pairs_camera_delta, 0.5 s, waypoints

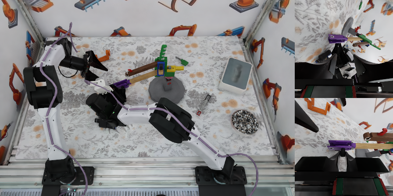R -122 -38 1042, 13 -74 66, 84 -27 -47, 16. L -202 -107 1008, 87 18 46, 43 -73 -53, 59. Camera 948, 1 -50 -87

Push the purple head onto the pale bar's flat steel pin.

R: position x=+12 y=-3 z=-6 rotation rx=+0.5 ry=+0.2 rz=+0.0 grip=-16 | L: position x=+0 y=+0 z=+0 rotation rx=-0.1 ry=+0.0 rz=-0.1 grip=+1
